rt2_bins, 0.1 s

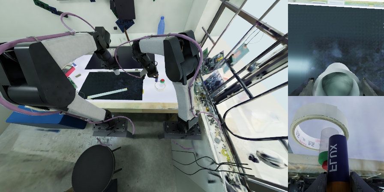R 334 -70 105, 8 -49 -87, 98 17 0, 21. L 354 216 163, 41 2 -91, 6 -100 0, 43. Camera -88 -11 546, 50 4 -87, 4 -100 -3

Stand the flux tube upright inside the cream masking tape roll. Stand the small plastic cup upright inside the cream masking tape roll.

0 121 123 125 127 129 128 203 128 128 128 128 128 128 139
